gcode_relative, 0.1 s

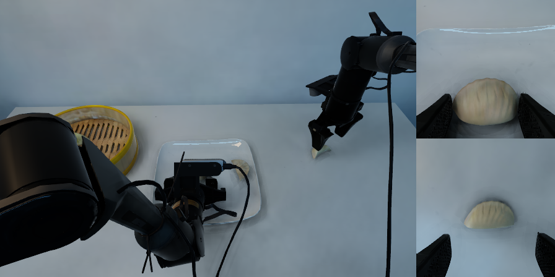R 432 -301 57, 0 -1 -100, 51 -86 1, 75. L 348 26 21, 90 -3 -43, -3 -100 -1, 58. Camera -27 -13 513, 72 0 -70, -1 -100 -2

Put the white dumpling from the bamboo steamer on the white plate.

T1 G91 G1 X0.0 Y0.0 Z0.0 A0.0 B0.0 C0.0 S74.9
T2 G91 G1 X0.0 Y0.0 Z0.0 A0.0 B0.0 C0.0 S52.9
